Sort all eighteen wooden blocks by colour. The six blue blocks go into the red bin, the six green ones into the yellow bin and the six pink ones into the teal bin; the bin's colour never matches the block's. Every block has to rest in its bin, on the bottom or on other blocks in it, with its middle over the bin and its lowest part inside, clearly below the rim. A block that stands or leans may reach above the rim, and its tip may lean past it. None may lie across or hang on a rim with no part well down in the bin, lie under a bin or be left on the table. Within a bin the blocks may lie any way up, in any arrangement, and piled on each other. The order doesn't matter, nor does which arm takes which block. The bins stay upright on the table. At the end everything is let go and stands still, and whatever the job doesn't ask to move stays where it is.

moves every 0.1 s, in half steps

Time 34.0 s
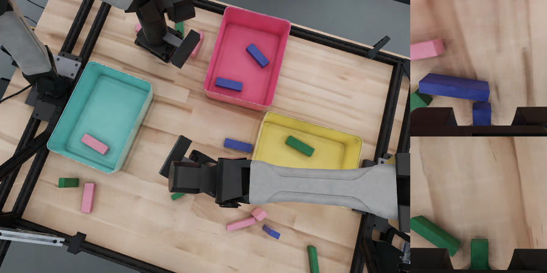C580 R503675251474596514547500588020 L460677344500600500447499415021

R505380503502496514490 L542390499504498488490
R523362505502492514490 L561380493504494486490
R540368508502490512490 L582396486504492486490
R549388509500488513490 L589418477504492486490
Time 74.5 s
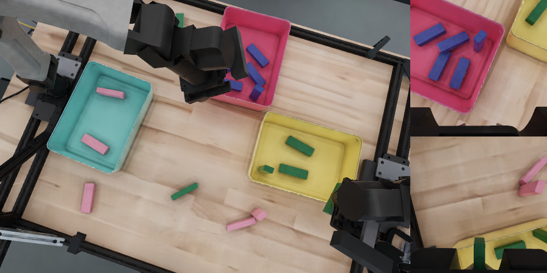C580 R572653242480595476416496555012 L496655304543590503517495402043

R518544568496542495490 L454480585496460499500
R512558555496534495490 L452482583496460501500
R514566535496522493490 L454486583498458501500
R514570523494516489490 L455490582497458499500
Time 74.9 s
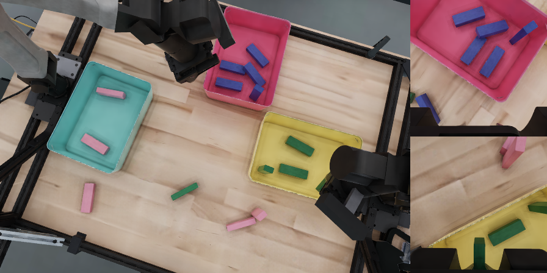C580 R573662251477595481428497569012 L488656317537592510536496407043

R512562511495510491490 L455494580497456499500
R510554505496506493490 L453498581498456501500
R509542503496504495490 L456508578499456503500
R509534501496504495490 L461518574497458503500
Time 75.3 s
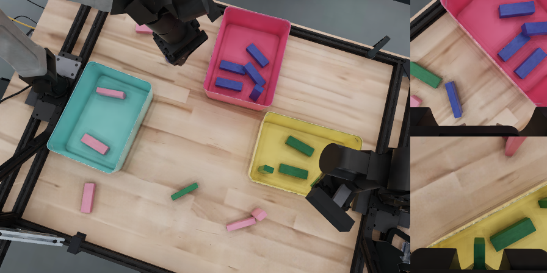C580 R574670252479596481429499571012 L480659329529594517556498417043

R507528502497504497490 L464532564497462505500
R507526502497504497490 L471544558497464505500
R507520502497504497490 L483532539499476503500
R504518501 L489538529497480505500
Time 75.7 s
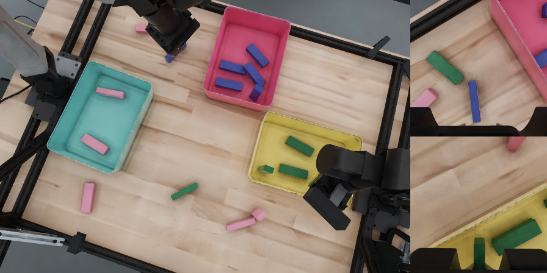C580 R574673252479596481429499571012 L476665336523595520568499426043

R501516502 L494542525499482503500
R503514501 L495534525499484503500
R502514499496502499490 L494534521499486503500
R500512500 L502530518500488500500
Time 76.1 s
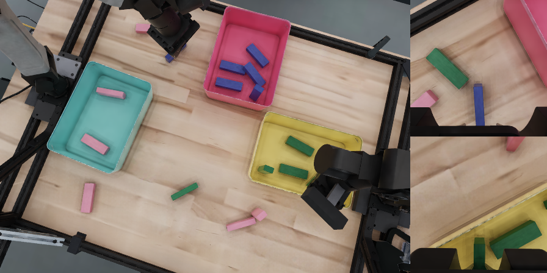C580 R573675253478596481429498570012 L476671338520596520571500430043

R502510499 L501522516500490500500
R504508499 L499522515498490501500
R504508499 L502520518499490498500
R504508499 L501516516499492498500
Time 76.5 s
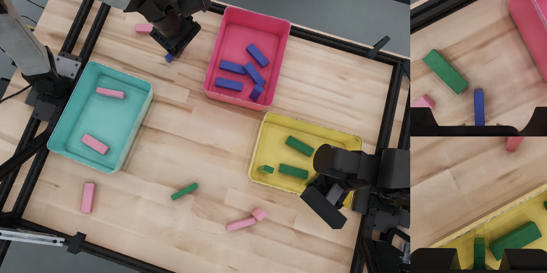C580 R573675253478596480429499571012 L476674339519596521573500431043

R504506499 L498516513500494500500
L502514514500494500500
L502512514499494498500
L507510515499494498500
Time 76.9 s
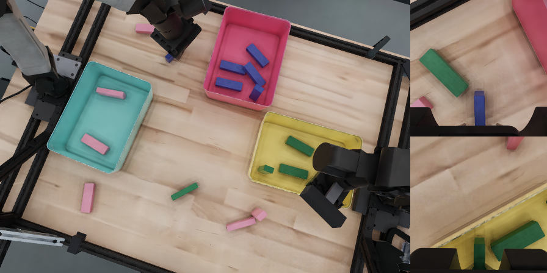C580 R573676253479595479430500571012 L476677339518596520573501432043

L511508515501494496500
L513508515501494496500
L511504513501494496500
L508500512501494496500
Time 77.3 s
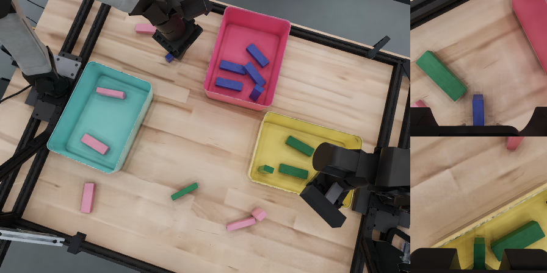C580 R573676252479595479430500571012 L477678339519596521573500432043

L508498512501494496500
L506498513501496496500
L506498513
L506498513
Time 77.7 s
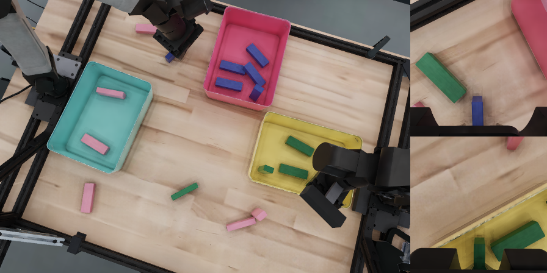C580 R573676252479595479430500571012 L478678340520596521573500432043

L503498509
L503498508
L503498503
hold
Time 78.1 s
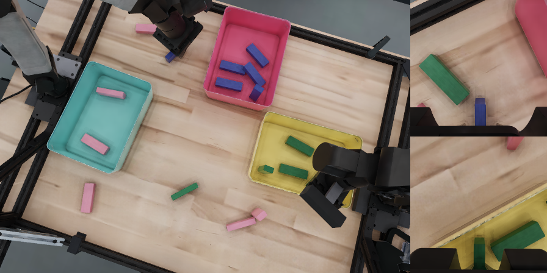C580 R573676252479595479430500571012 L478678341520596521574500433043

hold
hold
R489488504503500508518 L503498501500500500468
R477474508504500513518 L503498501500500500468
R479448507505500515516 L503498501500500500476
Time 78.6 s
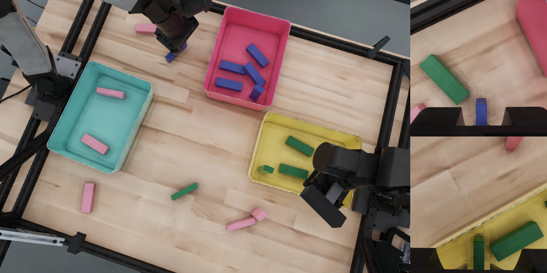C580 R573675253478595479430499571030 L478678341520596521574500433012

R483422506504502513500 L503496501500500500495
R471400501501508521511 L511486501501500496495
R454390500499512530512 L520476502501500491495
R454390496495516531500 L526468502503502489490
